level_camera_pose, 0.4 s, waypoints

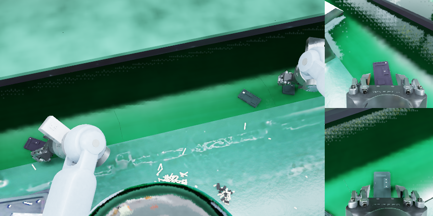R 418 1021 707, 7 91 41, 98 1 -18, 57. L -368 1020 489, -62 71 33, 46 -1 89, 58. Camera 1021, 0 85 52, 100 0 0
R605755427507591541598501482057 L408755372438571533546499589058

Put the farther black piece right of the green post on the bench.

R604756427507591541599500483056 L408756372437571533546500589056
